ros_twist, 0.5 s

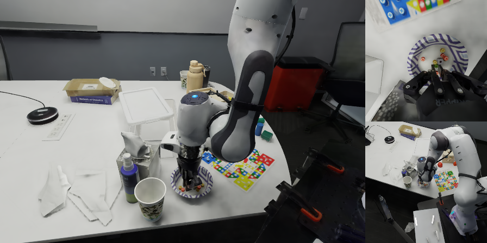R 464 174 16, 0 0 -100, -95 30 0, 17. Camera 167 515 590, 58 -59 -56, -70 -72 4

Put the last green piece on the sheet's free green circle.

twist: {linear: {x: -0.001, y: -0.004, z: 0.053}, angular: {x: 0.00, y: 0.00, z: 0.00}}
gripper: {position: 0.000}
